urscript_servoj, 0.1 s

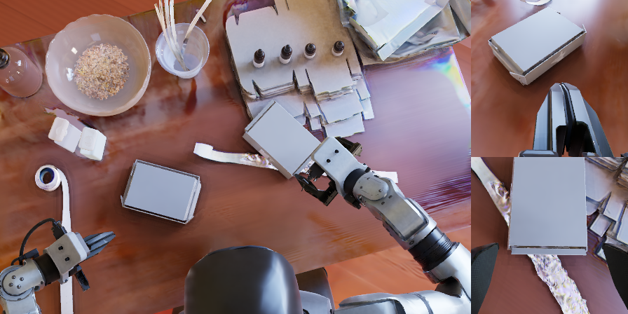R joints -12 -59 16 -27 44 41 14, 255 -151 70, 53 44 -72, 65 -76 2, 81. L joints 18 57 11 13 -33 -23 -74, 159 231 74, 36 -79 -50, -91 -41 -1, 0. Camera 118 11 1029, 16 -2 -99, -12 -99 0
servoj([-0.2180, -1.0283, 0.2741, -0.4690, 0.7621, 0.7235, 0.2406]) # right
rq_move(2) # right
servoj([0.3070, 0.9934, 0.1972, 0.2207, -0.5685, -0.4067, -1.2948]) # left
rq_move(255) # left

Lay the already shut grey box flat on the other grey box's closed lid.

servoj([-0.2235, -0.9660, 0.3602, -0.3602, 0.6523, 0.6216, 0.2642]) # right
rq_move(0) # right
